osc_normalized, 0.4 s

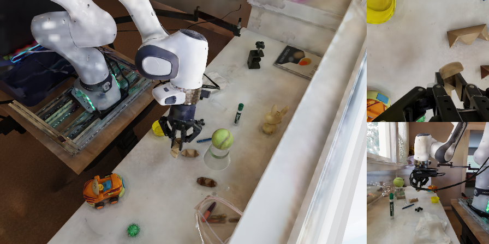R 438 -62 88, 11 -39 -91, 96 28 0, 22. Camera 665 -355 745, -33 47 -82, 82 57 0

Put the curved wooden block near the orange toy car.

[-0.058, -0.341, -0.023, 0.002, 0.000, -0.110, 1.00]
